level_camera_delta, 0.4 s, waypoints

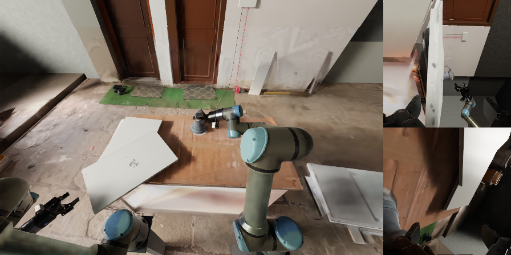R 27 750 779, -81 51 29, -58 -75 -32, 87. L -675 884 304, 68 -3 73, -3 -100 -2, 87. Camera 955, -1 73 69, 100 1 0

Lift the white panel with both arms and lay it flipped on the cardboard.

R354594426483480517500 L500500500
